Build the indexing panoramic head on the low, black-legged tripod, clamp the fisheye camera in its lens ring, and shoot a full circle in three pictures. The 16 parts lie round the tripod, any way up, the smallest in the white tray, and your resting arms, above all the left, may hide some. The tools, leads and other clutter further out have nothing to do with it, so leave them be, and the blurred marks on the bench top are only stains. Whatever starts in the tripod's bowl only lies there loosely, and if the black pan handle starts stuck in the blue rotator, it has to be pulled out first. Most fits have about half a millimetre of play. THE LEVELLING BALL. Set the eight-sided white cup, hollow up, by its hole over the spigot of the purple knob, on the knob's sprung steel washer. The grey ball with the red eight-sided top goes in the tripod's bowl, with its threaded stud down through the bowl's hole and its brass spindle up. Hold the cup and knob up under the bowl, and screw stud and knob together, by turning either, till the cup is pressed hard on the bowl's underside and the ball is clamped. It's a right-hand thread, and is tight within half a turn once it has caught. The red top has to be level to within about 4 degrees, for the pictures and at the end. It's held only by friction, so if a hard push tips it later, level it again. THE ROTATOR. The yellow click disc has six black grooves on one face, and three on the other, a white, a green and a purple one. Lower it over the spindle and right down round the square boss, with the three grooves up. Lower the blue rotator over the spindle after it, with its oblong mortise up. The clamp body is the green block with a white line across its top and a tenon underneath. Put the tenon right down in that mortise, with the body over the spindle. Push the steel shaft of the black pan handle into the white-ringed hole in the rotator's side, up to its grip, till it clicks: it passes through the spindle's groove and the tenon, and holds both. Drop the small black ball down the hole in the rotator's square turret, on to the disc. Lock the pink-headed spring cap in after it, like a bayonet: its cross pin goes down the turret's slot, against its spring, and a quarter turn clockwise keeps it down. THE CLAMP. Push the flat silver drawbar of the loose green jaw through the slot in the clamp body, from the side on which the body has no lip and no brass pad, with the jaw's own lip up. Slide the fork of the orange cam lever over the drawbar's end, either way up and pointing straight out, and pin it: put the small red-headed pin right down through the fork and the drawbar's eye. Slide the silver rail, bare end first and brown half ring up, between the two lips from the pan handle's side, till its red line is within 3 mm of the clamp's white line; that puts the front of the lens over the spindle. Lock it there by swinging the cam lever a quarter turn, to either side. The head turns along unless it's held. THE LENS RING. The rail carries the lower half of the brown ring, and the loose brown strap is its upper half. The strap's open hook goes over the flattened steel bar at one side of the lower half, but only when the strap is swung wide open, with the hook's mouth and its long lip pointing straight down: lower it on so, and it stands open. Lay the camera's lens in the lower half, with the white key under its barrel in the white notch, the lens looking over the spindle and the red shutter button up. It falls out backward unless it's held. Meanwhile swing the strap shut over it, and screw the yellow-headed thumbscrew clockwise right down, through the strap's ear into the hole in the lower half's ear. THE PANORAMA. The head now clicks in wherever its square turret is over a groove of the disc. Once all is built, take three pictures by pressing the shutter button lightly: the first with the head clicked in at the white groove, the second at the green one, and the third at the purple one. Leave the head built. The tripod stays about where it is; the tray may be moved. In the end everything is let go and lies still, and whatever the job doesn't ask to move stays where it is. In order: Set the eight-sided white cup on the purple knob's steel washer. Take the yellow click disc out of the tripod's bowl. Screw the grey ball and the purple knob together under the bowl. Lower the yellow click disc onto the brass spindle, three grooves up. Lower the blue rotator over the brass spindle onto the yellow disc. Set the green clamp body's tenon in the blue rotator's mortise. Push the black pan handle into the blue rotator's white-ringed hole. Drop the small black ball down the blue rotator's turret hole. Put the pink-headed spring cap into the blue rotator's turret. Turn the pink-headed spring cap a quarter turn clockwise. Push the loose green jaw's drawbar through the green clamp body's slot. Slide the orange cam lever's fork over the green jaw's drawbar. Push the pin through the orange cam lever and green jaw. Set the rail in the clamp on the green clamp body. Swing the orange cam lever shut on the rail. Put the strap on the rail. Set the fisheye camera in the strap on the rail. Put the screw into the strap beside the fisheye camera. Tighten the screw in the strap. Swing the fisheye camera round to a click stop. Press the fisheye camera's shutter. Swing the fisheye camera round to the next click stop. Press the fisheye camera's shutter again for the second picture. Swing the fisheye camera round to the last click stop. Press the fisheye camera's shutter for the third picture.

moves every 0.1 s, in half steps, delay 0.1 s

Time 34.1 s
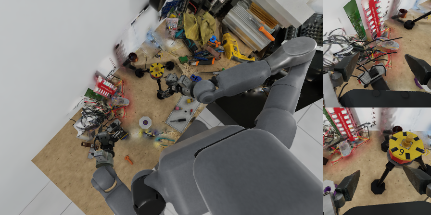C584 R501729311438572531549505587086e632651313 L432730258489558581599499514088e496689126

R515472549503512508500
R513476545502510506500
R506484528500506504500
R502488526500506504500
R500490526502506504500
